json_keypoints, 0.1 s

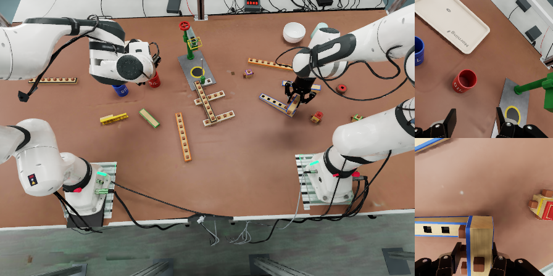R 301 -418 85, -25 8 -96, -62 -78 10, 43. L 409 222 235, 63 3 -77, 57 -69 44, 57. Camera -257 11 1030, 39 -1 -92, -5 -100 -1
{"right": {"points": [330.9, -428.2, 200.8, 320.3, -393.8, 82.0, 280.9, -443.1, 88.2]}, "left": {"points": [332.7, 218.0, 327.9, 431.1, 195.1, 252.4, 386.6, 248.3, 218.0]}}

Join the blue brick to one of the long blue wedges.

{"right": {"points": [331.0, -428.5, 203.2, 307.9, -409.7, 86.4, 293.8, -427.4, 88.6]}, "left": {"points": [330.4, 257.9, 321.1, 425.0, 239.7, 239.8, 376.2, 291.3, 208.5]}}
